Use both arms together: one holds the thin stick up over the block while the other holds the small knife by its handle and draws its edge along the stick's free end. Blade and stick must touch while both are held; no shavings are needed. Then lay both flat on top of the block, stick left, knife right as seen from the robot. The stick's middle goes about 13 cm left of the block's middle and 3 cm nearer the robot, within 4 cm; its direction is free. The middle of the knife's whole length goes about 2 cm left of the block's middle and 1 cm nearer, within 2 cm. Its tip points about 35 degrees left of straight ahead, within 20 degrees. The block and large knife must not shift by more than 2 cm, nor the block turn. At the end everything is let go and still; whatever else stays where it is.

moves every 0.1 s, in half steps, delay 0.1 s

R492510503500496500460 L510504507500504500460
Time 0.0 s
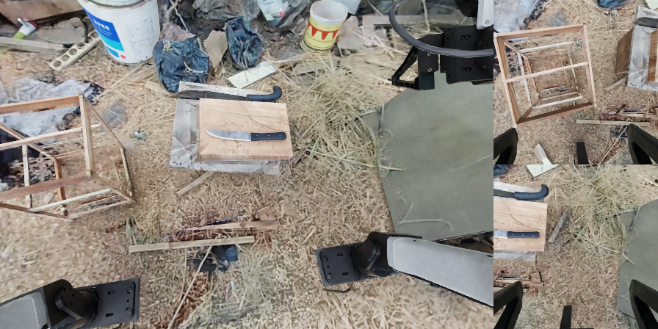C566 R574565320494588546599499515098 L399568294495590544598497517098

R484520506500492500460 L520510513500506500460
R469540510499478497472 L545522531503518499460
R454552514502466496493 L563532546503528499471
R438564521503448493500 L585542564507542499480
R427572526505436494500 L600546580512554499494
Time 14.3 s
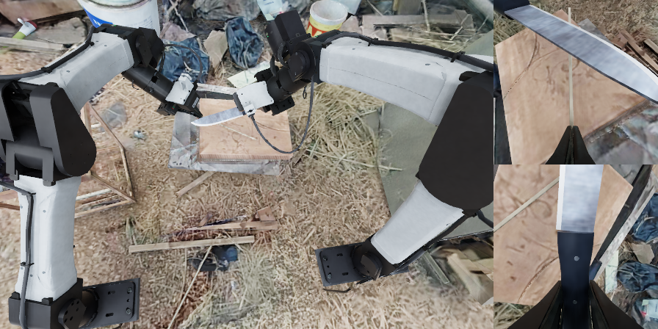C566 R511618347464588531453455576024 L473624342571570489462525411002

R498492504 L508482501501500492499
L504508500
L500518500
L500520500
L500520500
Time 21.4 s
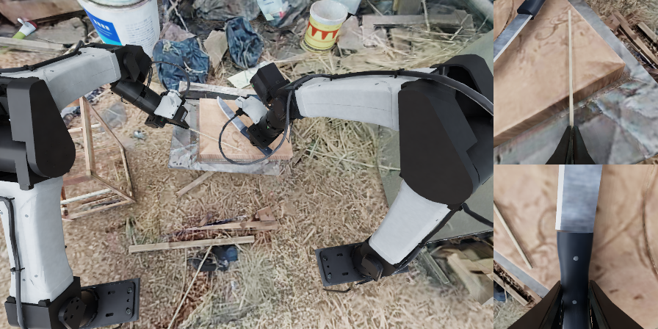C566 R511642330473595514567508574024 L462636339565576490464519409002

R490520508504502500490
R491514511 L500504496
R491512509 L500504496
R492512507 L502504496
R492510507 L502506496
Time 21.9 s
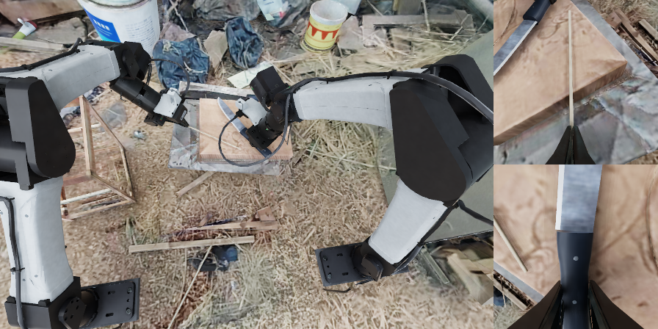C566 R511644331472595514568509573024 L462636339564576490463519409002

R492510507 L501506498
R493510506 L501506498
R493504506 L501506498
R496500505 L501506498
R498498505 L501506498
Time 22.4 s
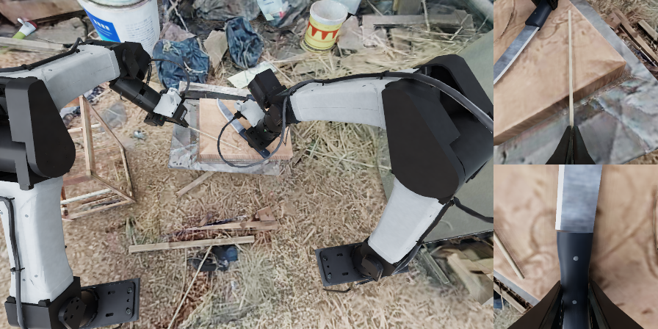C566 R510645331473595515568508573024 L462636339564576490463519409002

R498498505 L501506498
R498498504 L501506498
R498498504 L501506498
L501506498
hold
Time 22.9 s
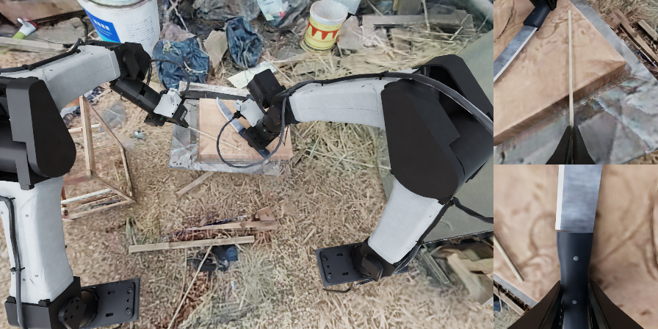C566 R510645331473595516568507573024 L462636339564576489463518409002

hold
hold
hold
R500498500500500500520 L502502501500498500529
R500498500500500500520 L500502500500498500529
R501500498500500500518 L500502500500500500520
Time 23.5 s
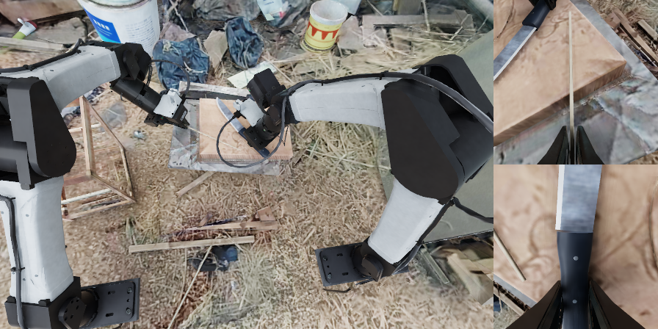C566 R510645332473595517568507573043 L462637339564576490463519409029

L500498500
R503502497
R503502497
R504492495 L503484499
R506482496 L505472498
R516454494 L509438495508496497500
R523428493 L511402494515492496500
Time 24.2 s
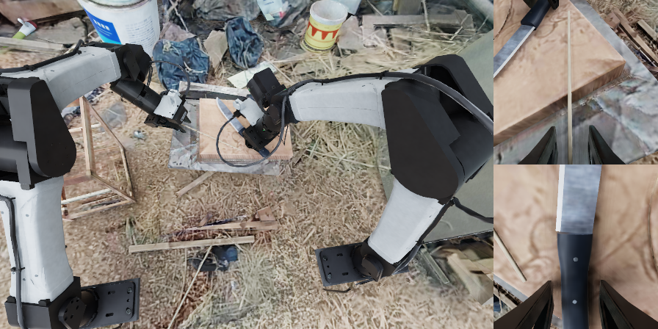C566 R510645331474595516568507573043 L462637338564576489463518409030

R543396497 L509372489523490493500
R563380502 L506350492533488491500
R578396502 L502372495531490490500
R582422493 L502406495524492491500
R562452484495494498500 L504446500514494493500
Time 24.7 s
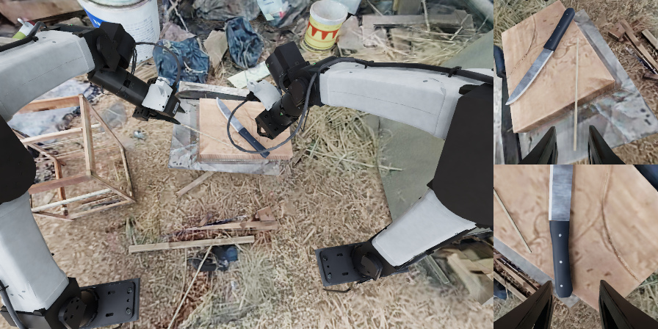C566 R520626334473594520570505571043 L462617335566575502469530410030

R546470481495494498500 L504470502507496494500
R524478485496494500500 L503474503507498494500
R514480489497494501500 L503472503507498494500
R508482493 L503472503507498494500
R504482495 L503472503507498494500
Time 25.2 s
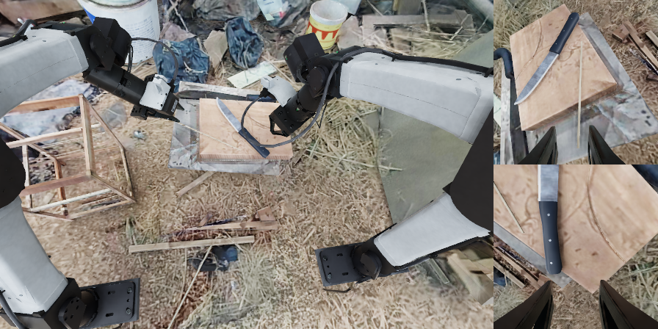C566 R525625332474595516569507572043 L462617335566575503470530410030

R503480497 L503472503506498496500
R503480499 L501474503506500496500
R503482499 L499482502
R502486501 L499494502
R501494498
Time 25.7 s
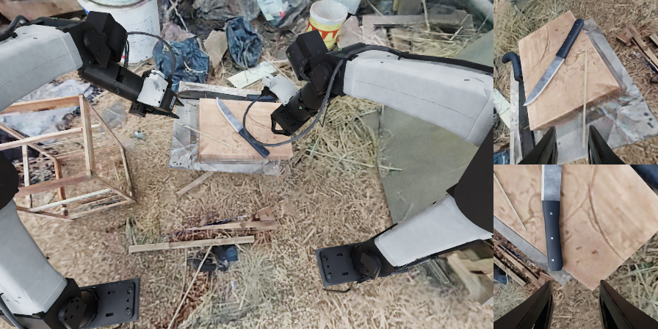C566 R526622331473595516568507573043 L462614335568573505471533410030

hold
hold
hold
hold
hold
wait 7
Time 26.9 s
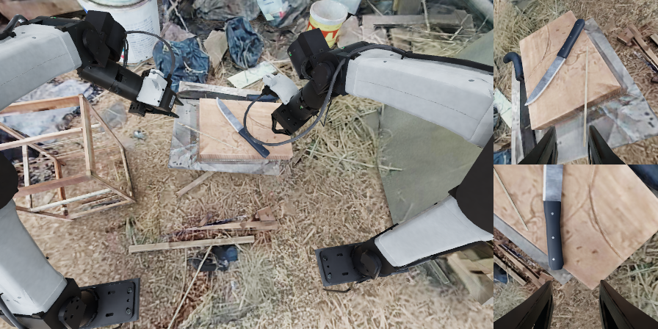C566 R526622331473595516568507573043 L462613335568573506471534410030

hold
hold
hold
hold
hold
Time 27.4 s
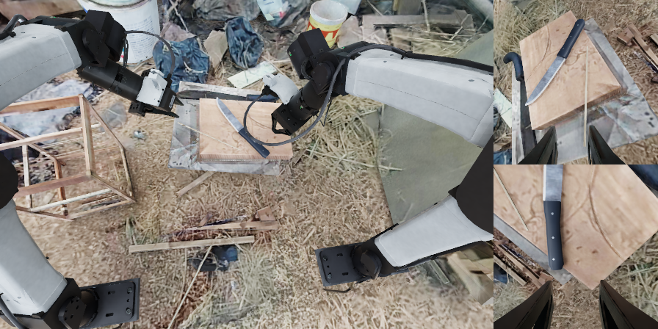C566 R526622331473595516568507573043 L462613335568573506471534410030

done
